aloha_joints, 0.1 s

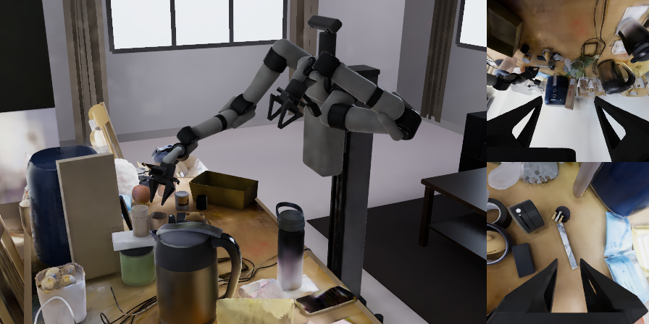R joints -28 12 -34 -74 -7 38 -35, 598 -40 64, 42 40 -82, 83 -53 16, 37. L joints 51 84 116 -136 26 -68 -92, 276 236 395, 55 -4 -83, 6 100 -1, 89. Camera 913 1703 845, -32 -88 -34, -94 34 0
[0.897, 1.471, 2.022, -2.374, 0.458, -1.184, -1.598, 0.99, -0.496, 0.218, -0.585, -1.283, -0.130, 0.665, -0.613, 0.42]

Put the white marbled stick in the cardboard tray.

[0.897, 1.471, 2.022, -2.374, 0.458, -1.184, -1.598, 0.99, -0.500, 0.194, -0.568, -1.239, -0.146, 0.634, -0.616, 0.42]
